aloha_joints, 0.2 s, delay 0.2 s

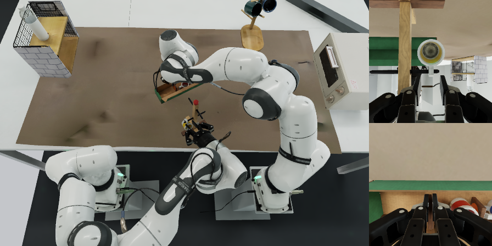R joints 35 33 12 -89 -9 121 21, 483 88 50, -1 0 -100, 51 -86 0, 8. L joints 8 -73 -90 -124 -8 106 85, 192 -2 160, 77 49 -41, -54 84 1, 30. Camera -203 21 1079, 40 0 -92, 1 -100 0
[0.139, -1.267, -1.571, -2.169, -0.142, 1.850, 1.484, 0.35, 0.615, 0.574, 0.206, -1.552, -0.150, 2.112, 0.360, 0.09]

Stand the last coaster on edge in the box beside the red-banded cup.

[0.139, -1.267, -1.571, -2.169, -0.142, 1.850, 1.484, 0.34, 0.614, 0.558, 0.200, -1.582, -0.154, 2.126, 0.367, 0.00]
